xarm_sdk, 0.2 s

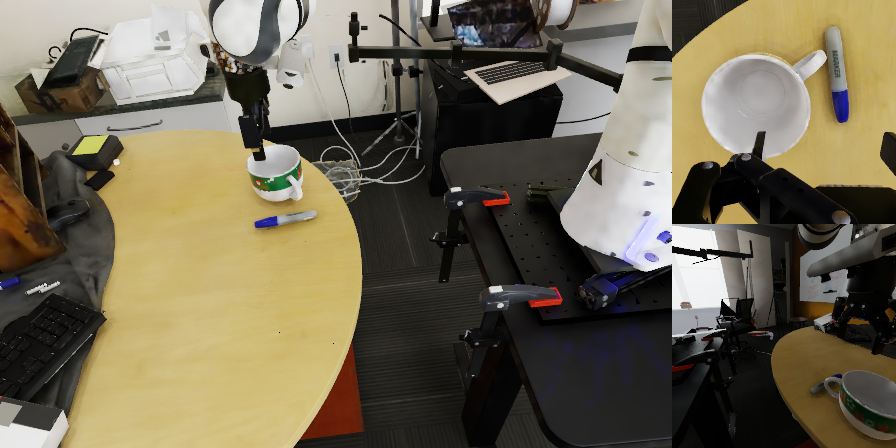R 540 -279 163, -1 0 -100, 9 100 0, 88. Camera 419 449 643, 0 -71 -70, -99 9 -9
arm.set_servo_cartesian([540.3, -279.2, 162.6, 179.8, -0.3, 174.6])
arm.set_gripper_position(850)

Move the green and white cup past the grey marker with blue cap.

finish()
